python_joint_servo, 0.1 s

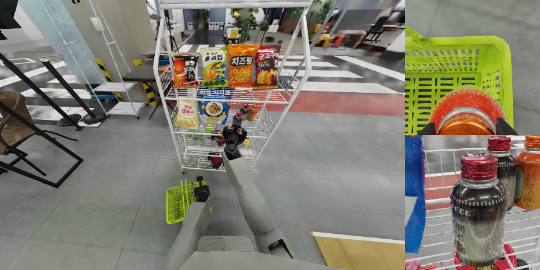R joints -8 -1 18 101 -7 -21 -39, 683 -146 -149, 94 -33 -8, -33 -94 -1, 89. L joints -12 3 -23 -89 33 33 -42, 446 80 -547, 53 12 -84, 22 -98 -1, 38. Torso joints -555. Base. Camera 159 61 346, 68 0 -73, 0 -100 0
right.servo_j([-0.131, -0.020, 0.315, 1.764, -0.122, -0.372, -0.683])
right.gripper.move(0.089)
left.servo_j([-0.210, 0.047, -0.394, -1.551, 0.576, 0.572, -0.742])
left.gripper.move(0.038)
torso.move(-0.555)
base.move(0.000, 0.000, 0.000)

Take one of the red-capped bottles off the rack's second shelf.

right.servo_j([-0.132, -0.021, 0.315, 1.753, -0.123, -0.362, -0.683])
left.servo_j([-0.201, 0.047, -0.392, -1.524, 0.578, 0.566, -0.720])
left.gripper.move(0.000)
base.move(0.000, 0.000, -0.001)
